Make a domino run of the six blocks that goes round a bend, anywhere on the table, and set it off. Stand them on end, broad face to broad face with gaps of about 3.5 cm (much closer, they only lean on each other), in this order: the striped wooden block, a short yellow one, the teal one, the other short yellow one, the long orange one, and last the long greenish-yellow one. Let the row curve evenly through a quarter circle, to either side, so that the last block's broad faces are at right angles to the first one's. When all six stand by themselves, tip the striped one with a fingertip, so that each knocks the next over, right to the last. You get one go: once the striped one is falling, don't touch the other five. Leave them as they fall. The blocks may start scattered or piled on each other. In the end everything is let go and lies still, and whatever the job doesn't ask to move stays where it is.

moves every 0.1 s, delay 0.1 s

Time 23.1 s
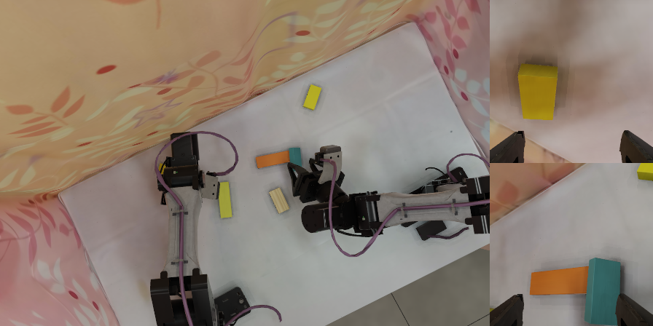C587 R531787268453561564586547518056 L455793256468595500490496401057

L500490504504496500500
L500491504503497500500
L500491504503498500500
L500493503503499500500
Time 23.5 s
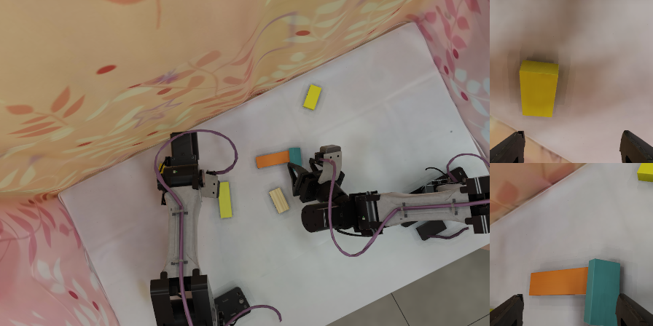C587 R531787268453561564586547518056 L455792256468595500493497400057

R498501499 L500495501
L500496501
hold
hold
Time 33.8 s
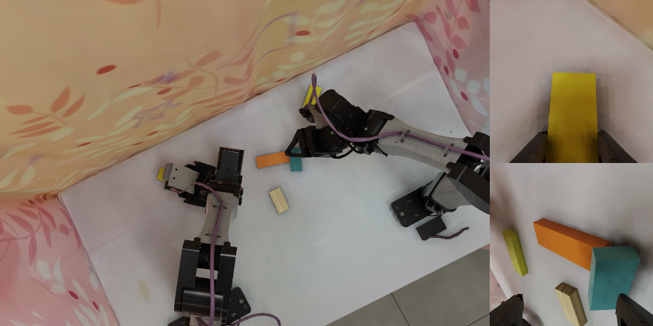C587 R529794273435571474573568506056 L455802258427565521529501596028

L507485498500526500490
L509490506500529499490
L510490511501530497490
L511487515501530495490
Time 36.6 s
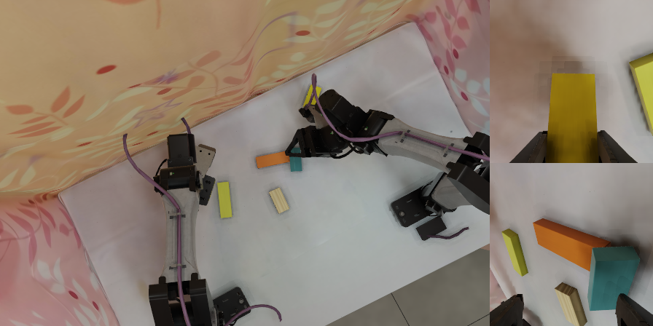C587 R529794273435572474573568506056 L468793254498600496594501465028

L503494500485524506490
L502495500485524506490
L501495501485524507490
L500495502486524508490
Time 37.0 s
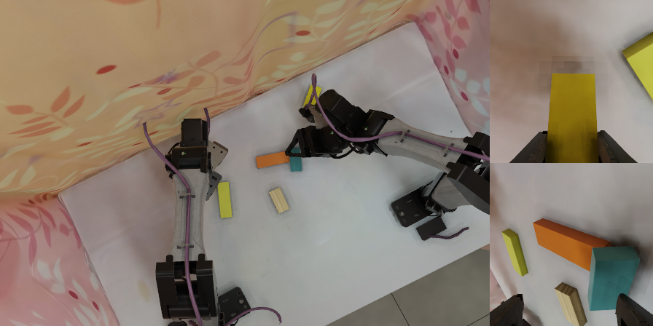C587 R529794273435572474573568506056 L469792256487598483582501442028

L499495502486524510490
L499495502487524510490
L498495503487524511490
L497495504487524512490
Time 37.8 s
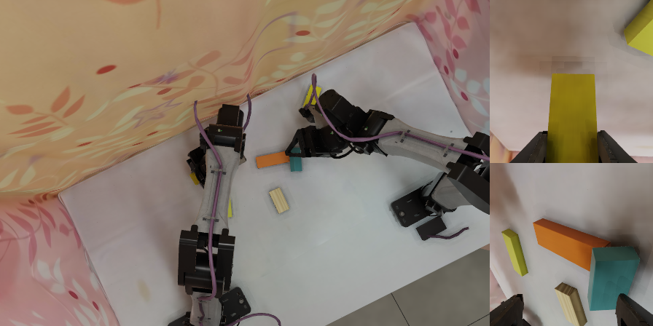C587 R529794273435572474573568506056 L470792260457587477550502414028

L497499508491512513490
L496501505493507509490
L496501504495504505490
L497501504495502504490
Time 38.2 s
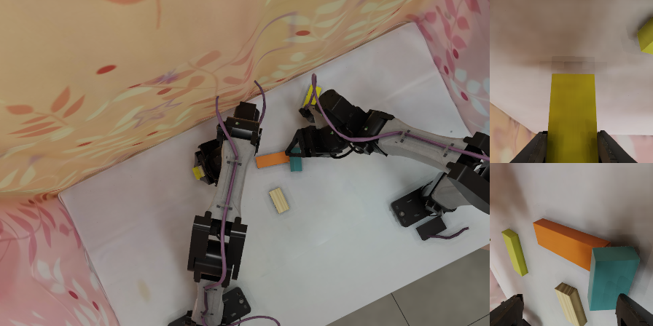C587 R529794273435572474573568506056 L471794263443579477539502408028

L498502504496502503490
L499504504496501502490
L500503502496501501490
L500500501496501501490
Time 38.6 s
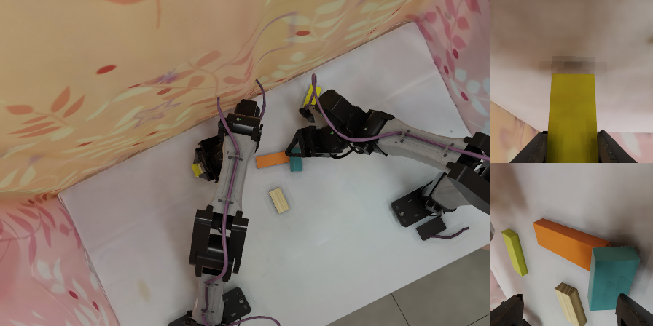C587 R529794273435572474573568506056 L470795264442578477539502408028

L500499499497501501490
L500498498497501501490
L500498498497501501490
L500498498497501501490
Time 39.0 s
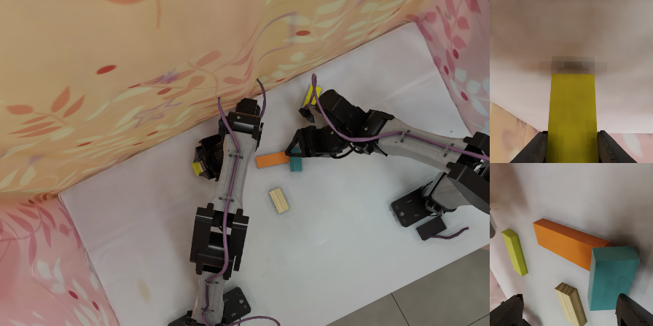C587 R529794273435572474573568506056 L470795265441578477538501408028

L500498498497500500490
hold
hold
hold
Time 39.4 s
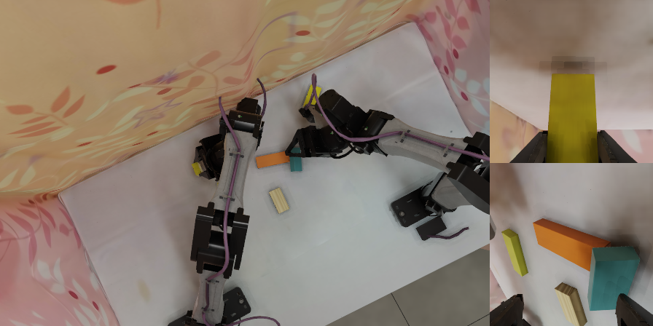C587 R529794273435572474573568506056 L470795265441577476538500408028

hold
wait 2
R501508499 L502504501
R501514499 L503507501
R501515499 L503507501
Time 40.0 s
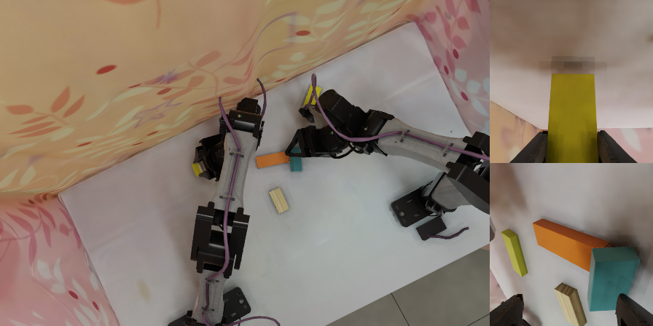C587 R529795273435572474573568505056 L470795264441576475538499408028

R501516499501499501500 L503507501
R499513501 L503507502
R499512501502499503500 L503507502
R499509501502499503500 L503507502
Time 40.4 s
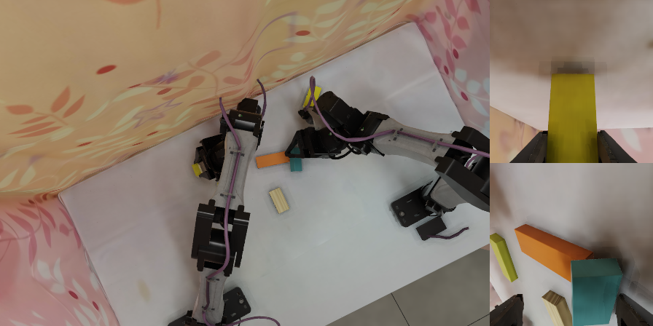C587 R529800273436572473574567505056 L470796264440576474538498408028

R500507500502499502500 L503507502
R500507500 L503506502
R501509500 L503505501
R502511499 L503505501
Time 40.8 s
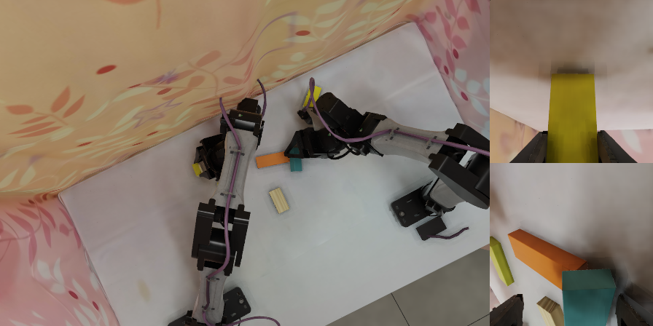C587 R529802273435572474573568505056 L470797264441576474538498408028

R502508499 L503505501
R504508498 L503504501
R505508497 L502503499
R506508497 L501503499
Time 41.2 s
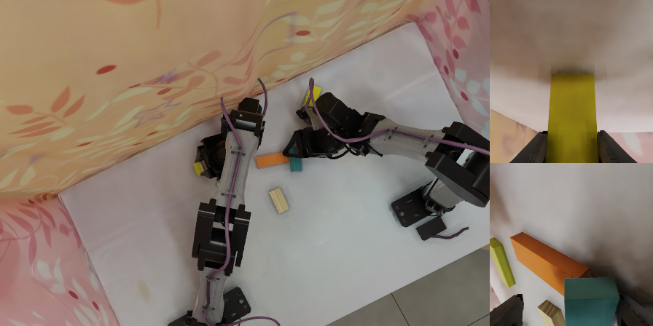C587 R528802274434570474571570506056 L471797265441577475538499407028

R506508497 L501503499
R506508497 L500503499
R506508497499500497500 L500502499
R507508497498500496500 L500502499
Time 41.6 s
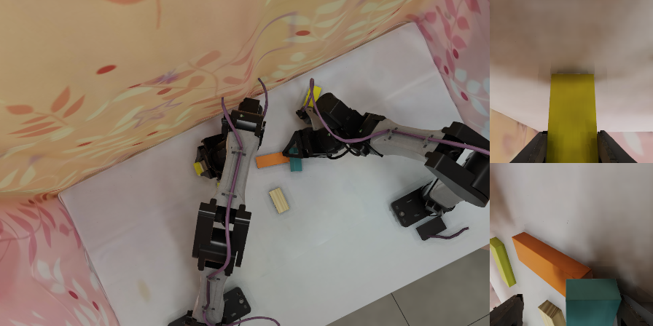C587 R528802274433569474570571507056 L471797265440576475537499407028

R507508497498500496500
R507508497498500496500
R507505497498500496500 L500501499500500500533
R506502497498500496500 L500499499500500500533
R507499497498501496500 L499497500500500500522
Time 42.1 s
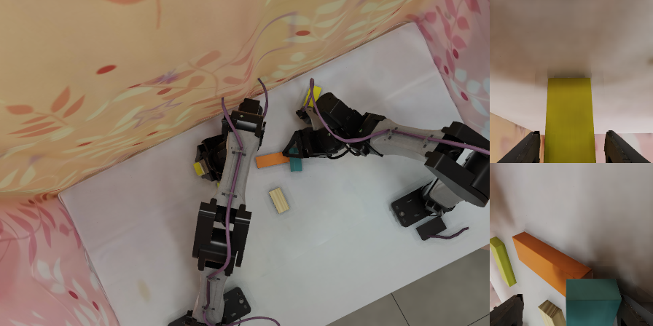C587 R528802274433569474570571507056 L471799264441577475538498408059

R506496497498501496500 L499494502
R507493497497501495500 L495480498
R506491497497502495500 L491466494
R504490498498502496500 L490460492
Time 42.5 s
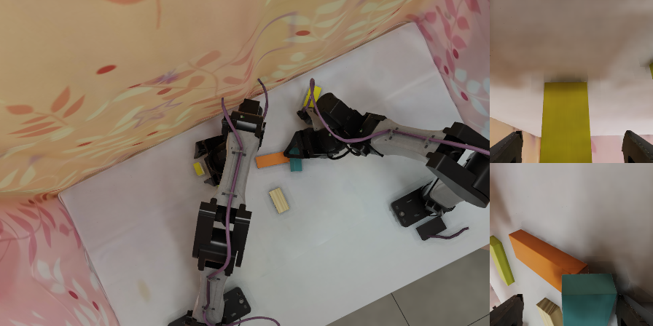C587 R529802273435571473573569506056 L472798264442577474538498408060

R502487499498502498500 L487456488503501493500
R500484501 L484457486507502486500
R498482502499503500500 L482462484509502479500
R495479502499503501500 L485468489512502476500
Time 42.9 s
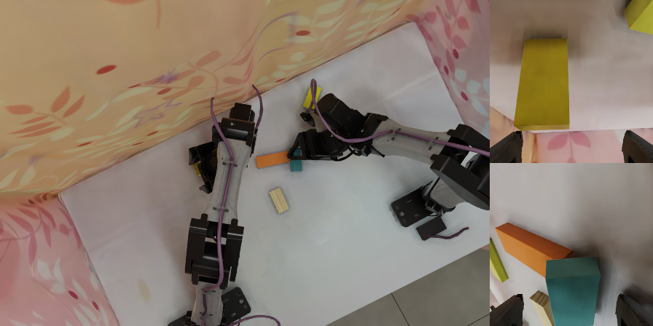C587 R532802272438573472576565503056 L468791259448582475539496408060

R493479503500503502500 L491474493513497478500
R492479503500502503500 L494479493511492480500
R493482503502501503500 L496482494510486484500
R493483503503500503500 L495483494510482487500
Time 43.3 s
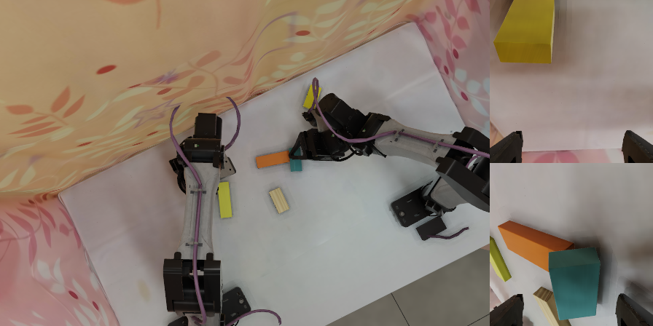C587 R532801272439574472577564500056 L464785254471593480547496412060

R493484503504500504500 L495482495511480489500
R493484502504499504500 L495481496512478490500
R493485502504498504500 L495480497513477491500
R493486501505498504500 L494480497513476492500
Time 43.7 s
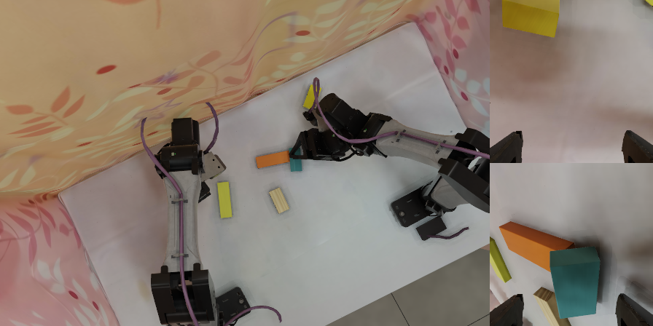C587 R532800272439574473577564501056 L462783251484597481564495423060

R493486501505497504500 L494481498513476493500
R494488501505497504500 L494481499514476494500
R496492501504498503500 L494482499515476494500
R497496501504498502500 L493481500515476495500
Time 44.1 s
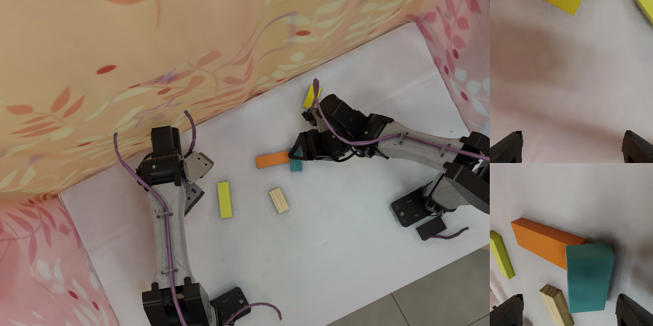C587 R532798272438574475575565505056 L460781249494599486578496438060

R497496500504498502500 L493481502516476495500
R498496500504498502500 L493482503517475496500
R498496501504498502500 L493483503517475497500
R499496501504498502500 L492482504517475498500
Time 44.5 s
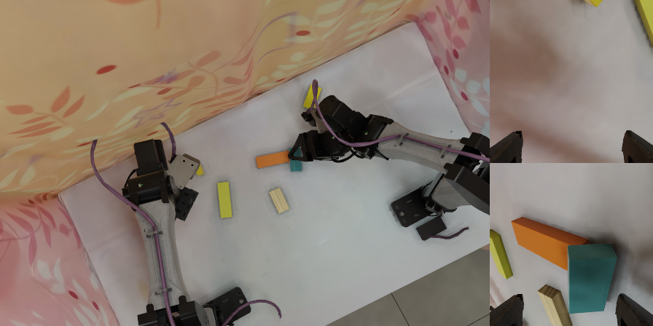C587 R531798272438574476575565508056 L458779247502600495591496458060

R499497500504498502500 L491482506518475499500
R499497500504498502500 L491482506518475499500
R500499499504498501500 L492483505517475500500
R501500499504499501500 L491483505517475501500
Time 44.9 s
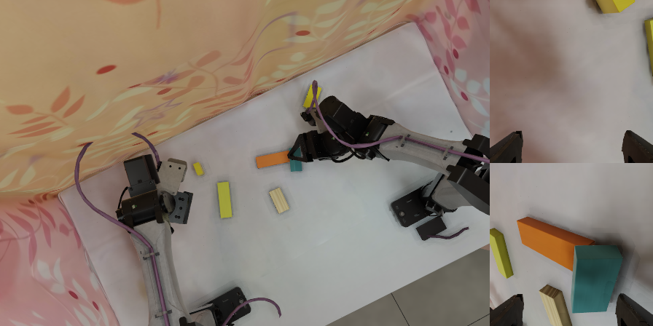C587 R531797272437574478574566512056 L456778245504600508599498484060

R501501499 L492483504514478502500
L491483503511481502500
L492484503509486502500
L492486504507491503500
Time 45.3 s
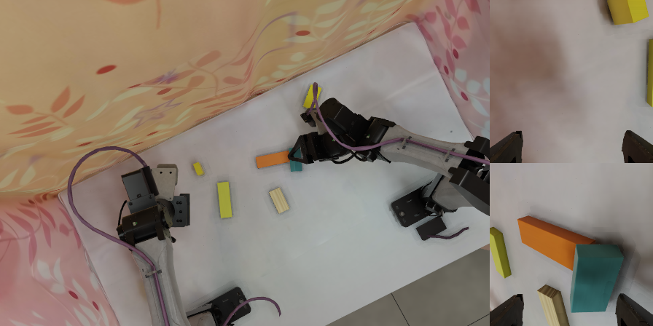C587 R531797272437575479574566514056 L456777244502599514600498500060

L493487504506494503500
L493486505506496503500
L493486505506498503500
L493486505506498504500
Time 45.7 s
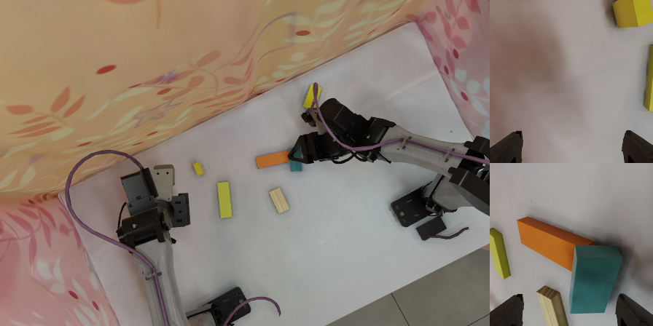C587 R531797272437575479574566514056 L456776243502599515600497506060

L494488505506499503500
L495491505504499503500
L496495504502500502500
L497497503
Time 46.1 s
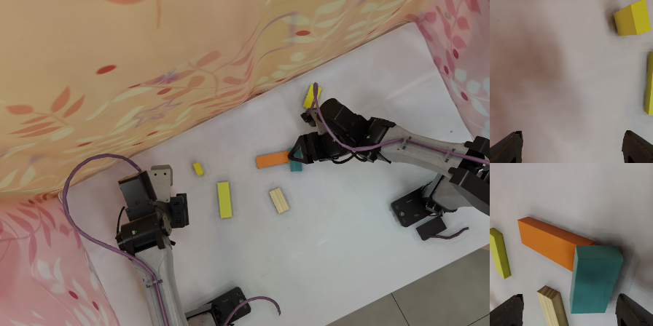C587 R531797272437575479574566514056 L455774244500598519600498507060

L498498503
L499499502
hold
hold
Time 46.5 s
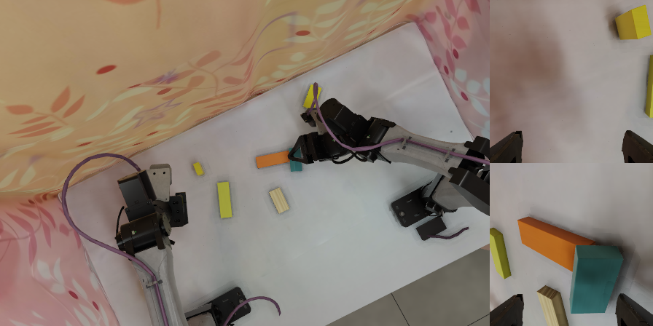C587 R531797272437575479574566514056 L454773245499598520600499507060

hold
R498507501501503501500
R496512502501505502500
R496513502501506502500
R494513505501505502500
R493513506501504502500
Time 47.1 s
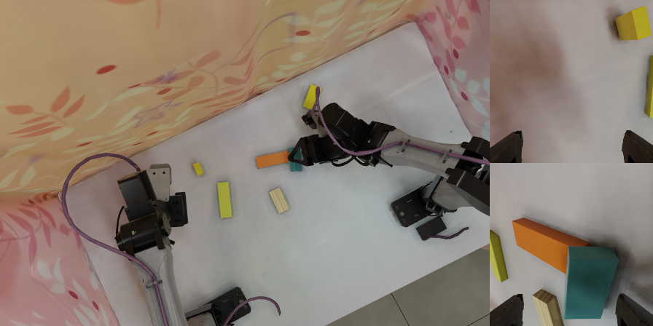C587 R531800272434573482572568513056 L454773245499598520600499507060

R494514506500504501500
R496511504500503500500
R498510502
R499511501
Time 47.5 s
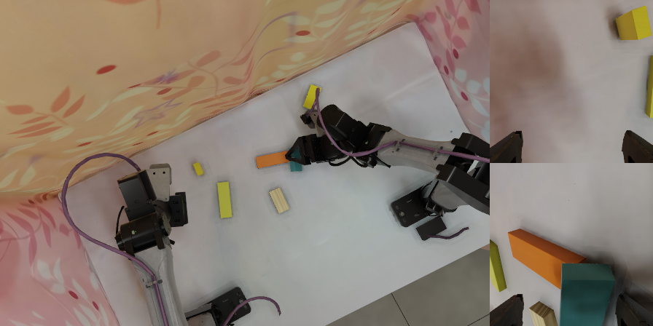C587 R529802273433572485571569513056 L454773245499598520600499507060

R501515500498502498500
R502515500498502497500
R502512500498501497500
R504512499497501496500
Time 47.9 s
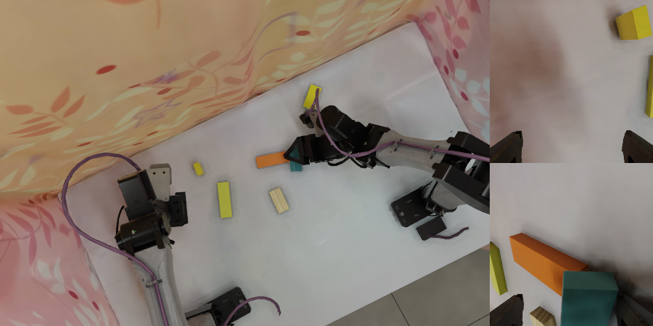C587 R529802273432572485570570513056 L454773245499598520600499507060

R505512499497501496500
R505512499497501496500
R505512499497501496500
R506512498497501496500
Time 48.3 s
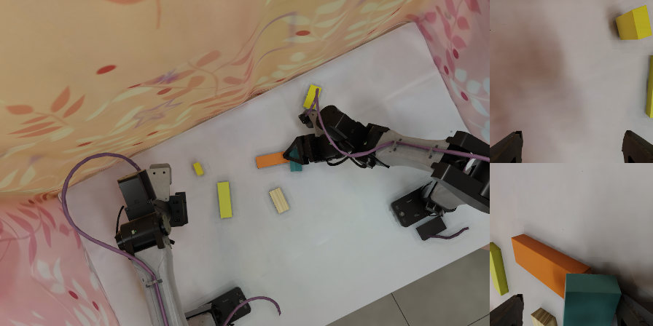C587 R528802273431571485570571513056 L454773245499598520600499507060

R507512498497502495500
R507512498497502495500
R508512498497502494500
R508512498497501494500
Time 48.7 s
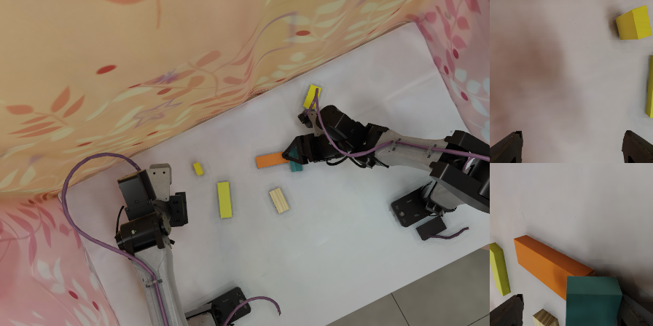C587 R527802273430570485569571513056 L454773245499598520600499507060

R508512498497501494487
R508512498497501494487
R507510498498501495493
R506507499498501496500
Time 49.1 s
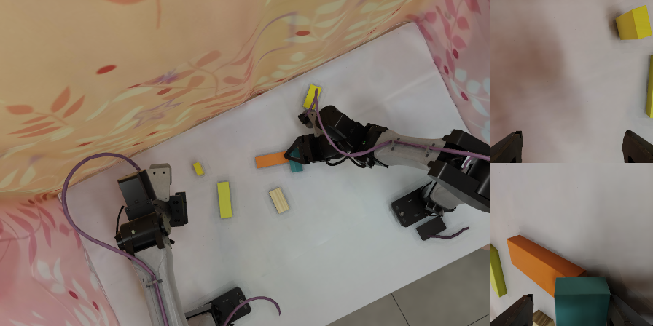C587 R528804273431571485570570513044 L454773245499598520600499507060

R505507499499501497500
R505507499498501497500
R505507499498501497490
R505507498498501497490
R505505498499501497494
R504504499
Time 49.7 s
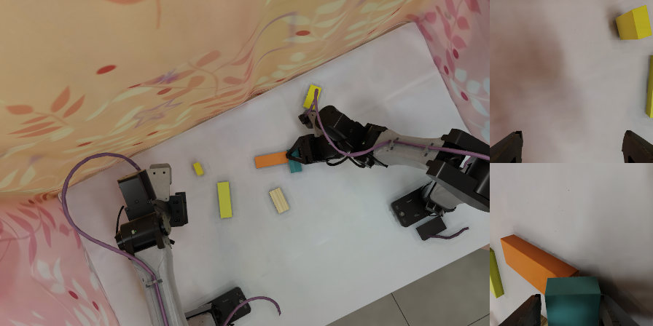C587 R528804273432572485571570512034 L454773245499598520600499507060

R504504499
R503503499
R503503498499500498479
R503503499499500498479
R502501499499500499484
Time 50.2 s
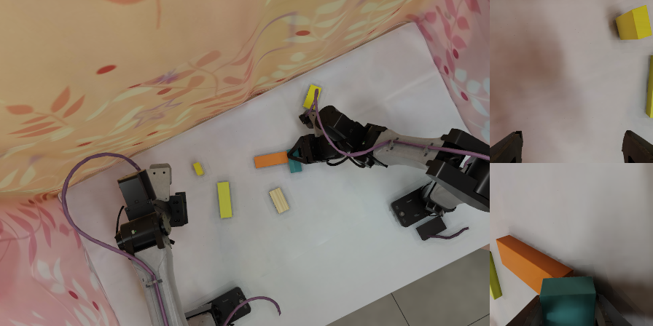C587 R529805273433573485572569511029 L454773245499598520600499507060

R502501499499500499485
R502501499499500499485
R502501499
R502501499
R502501499
R502501499
R502501499
R501501498
R501501498
R501501499
R502498499
R502494500
R507493499499499493490
R509493498499499487490
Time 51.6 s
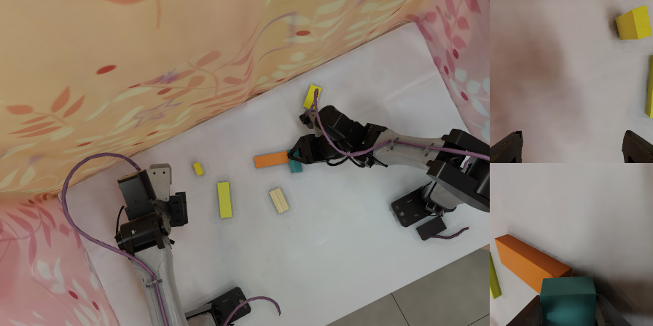C587 R529805273434574484573568511028 L454773245499598520600499507060

R507493499500499487490
R501488502502498487490
R496483504503497487490
R493483505504497492490
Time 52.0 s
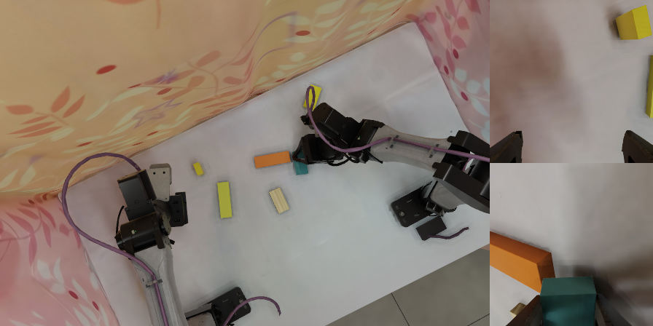C587 R534805271451585480586551507028 L454773245499598520600499507060

R489485507505497499490
R488489507505498503490
R484488507505498506490
R478486509506498509490
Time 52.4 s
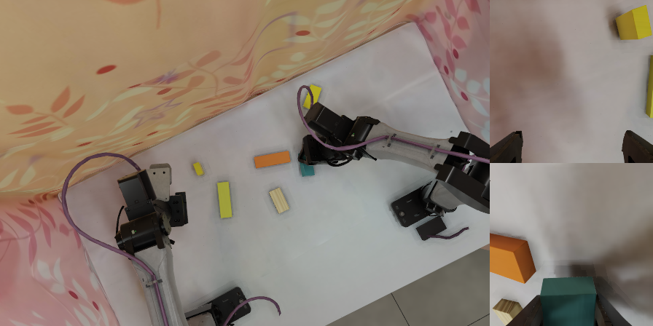C587 R537805270461589478591542507028 L454773245499598520600499507060

R475484511507497511490
R476485511506498511490
R480488509505498510490
R486491507504499507490
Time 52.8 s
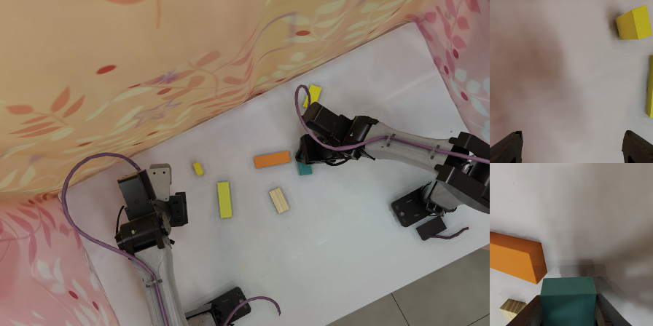C587 R533802272457588480588546510028 L454773245499598520600499507060

R491494504502499505490
R494495502501500503490
R497496501
R499497500
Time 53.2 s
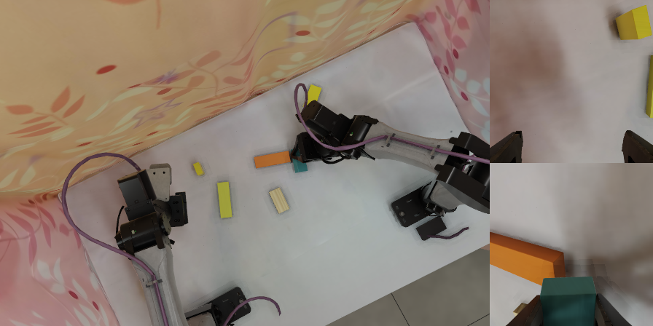C587 R531801273454587482587549512028 L454773245499598520600499507060

R500498499
R500498499
R500498499
hold
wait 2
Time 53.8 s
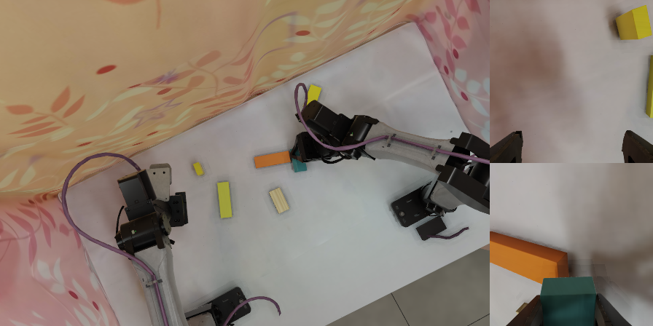C587 R531801273453587483586549512028 L454773245499598520600499507060

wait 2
R495489498500498494490
R490478497501496489490
R488479497502489488490
R497494496502484486490
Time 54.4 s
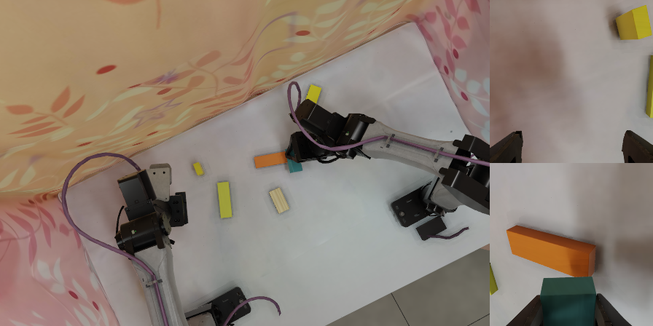C587 R523791273453586482585550517028 L454773245499598520600499507060

R509514496503481483490
R511519495505478483490
R503514498511479489490
R495509502516480495490
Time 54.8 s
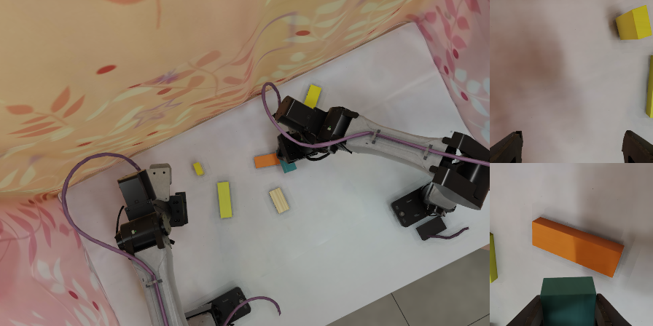C587 R522791272464591478585542532028 L454773245499598520600499507060

R493508503519482498490
R491509505520484500490
R489509506520485502490
R485507508520485504490
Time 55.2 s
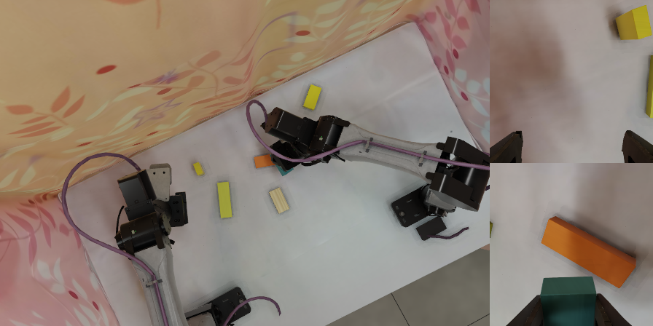C587 R518790271466593486577536553028 L454773245499598520600499507060

R483506507520486506490
R482506507520486507490
R482506506520486508490
R483506506520486508490
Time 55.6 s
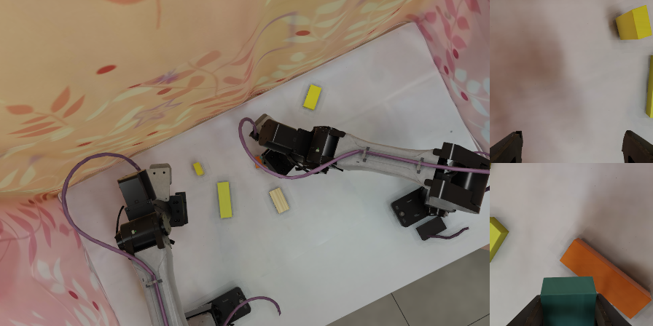C587 R512789270459591496565532569028 L454773245499598520600499507060

R482504505519486510490
R480502505519487511490
R479500505519487513490
R478498505518487514490
